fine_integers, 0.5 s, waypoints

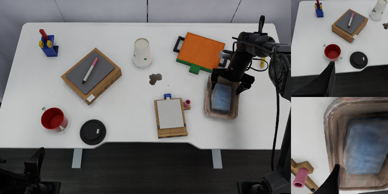R 375 -293 76, -25 6 -97, -23 -97 0, 86. L 90 288 355, 76 -8 -64, -8 -100 3, 100. Camera 10 -2 857, 39 2 -92, 1 -100 -1
37511,-29313,7608,-30618,3573,3995,8606,8976,28834,35489,27901,-861,13056,9980

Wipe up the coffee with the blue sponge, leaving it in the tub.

36052,-28863,3920,-30579,3435,4240,8516,8980,28830,35493,27898,-860,13057,9980
